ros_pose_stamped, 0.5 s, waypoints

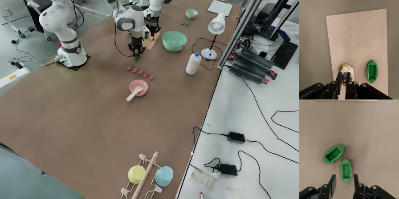R 371 -276 48, 0 0 -100, 98 19 0, 37. L 364 15 55, 0 -1 -100, -100 -3 0, 11. Camera 861 -1142 883, -21 53 -82, 89 45 6
right_pose: {position: {x: 0.3711, y: -0.2759, z: 0.0483}, orientation: {x: -0.637, y: -0.771, z: 0.001, w: 0.002}}
right_gripper: {position: 0.0367}
left_pose: {position: {x: 0.3641, y: 0.0152, z: 0.0554}, orientation: {x: 0.718, y: -0.696, z: 0.000, w: 0.003}}
left_gripper: {position: 0.0114}

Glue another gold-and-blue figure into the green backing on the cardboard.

right_gripper: {position: 0.0368}
left_pose: {position: {x: 0.3326, y: 0.0142, z: 0.0721}, orientation: {x: 0.718, y: -0.696, z: -0.003, w: 0.003}}
left_gripper: {position: 0.0000}
